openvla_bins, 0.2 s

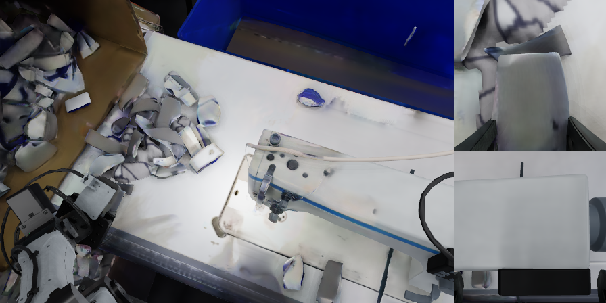R 362 123 498, 16 -1 99, 94 31 -15, 98. L -271 125 818, 15 -15 98, 86 50 -5, 50. Camera 812, 0 -43 -90

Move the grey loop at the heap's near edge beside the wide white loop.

128 128 128 128 128 128 255 127 131 124 128 129 128 120
